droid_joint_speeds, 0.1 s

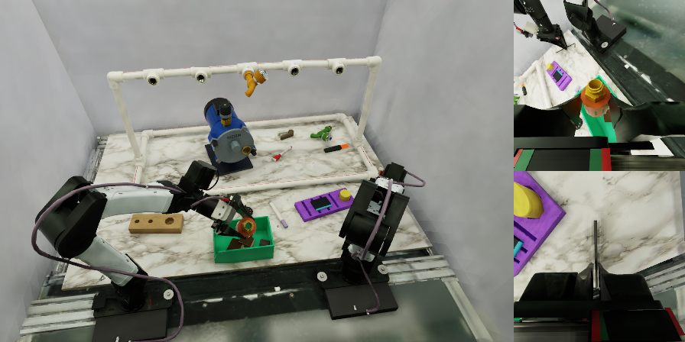R joints -39 61 25 -29 -4 -9, 156 -418 36, 37 -20 -91, -48 -88 -1, 5. L joints -49 77 39 -6 58 63, 119 -15 140, -38 -85 -36, -78 51 -37, 52. Camera -425 22 886, 71 -9 -70, -12 -99 0

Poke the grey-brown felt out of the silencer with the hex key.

[-0.01, 0.07, -0.05, 0.11, 0.00, -0.01, 1.00, 0.00, 0.00, 0.00, 0.00, 0.00, 0.00, 0.88]
